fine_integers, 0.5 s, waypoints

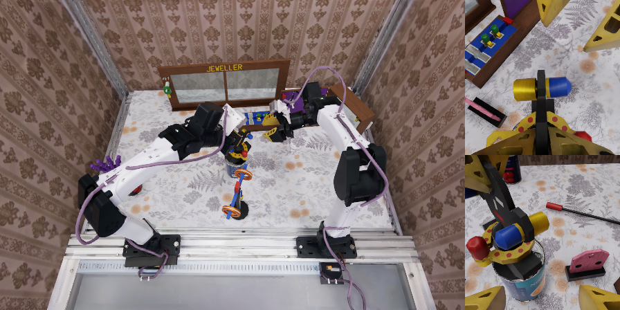R 349 -100 232, 0 91 -42, 100 0 0, 45. L 303 0 256, 47 -58 -66, -77 -64 2, 6. Camera -172 -22 947, 50 4 -86, 2 -100 -4
34856,-10010,23209,-15222,-15177,-9686,4488,30308,-5,25557,23348,-10800,10460,605

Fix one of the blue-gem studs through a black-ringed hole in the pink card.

34841,-10011,23185,-15221,-15199,-9679,4558,30648,1074,26768,26312,-5401,12258,0
